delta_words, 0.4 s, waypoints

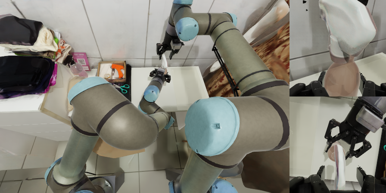R 144 547 561, -6 100 -1, -98 -6 -17, 63. L 149 678 550, 33 44 84, 93 0 -37, 60. Camera 806, 3 89 46, 100 -3 0

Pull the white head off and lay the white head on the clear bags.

R left 2 down 32 ccw 1 close 40 L right 0 close 40
